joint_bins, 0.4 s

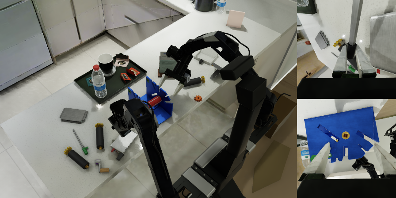R joints 16 138 -103 42 45 117, 405 -83 109, -7 74 -67, -99 5 16, 98. L joints -16 121 -54 -15 7 76, 432 236 74, 58 -5 -81, -81 -5 -58, 19. Camera -235 649 1148, 48 -45 -75, -69 -73 0

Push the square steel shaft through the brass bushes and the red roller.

128 128 128 128 128 128 255 122 127 122 136 138 126 7
